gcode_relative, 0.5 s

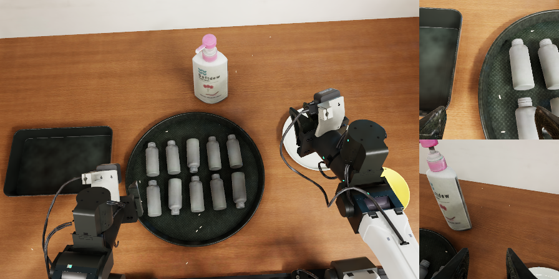R 345 -174 226, 88 35 -32, 35 -93 -7, 30. L 231 228 122, 76 -2 -66, 1 -100 5, 69. Camera 24 20 891, 37 0 -93, -5 -100 -2

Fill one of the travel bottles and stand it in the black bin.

T1 G91 G1 X88.2 Y70.8 Z41.5 A-6.2 B8.9 C17.9 S0.2
T2 G91 G1 X-2.3 Y-26.4 Z-29.2 A-0.8 B32.9 C-1.1 S54.5
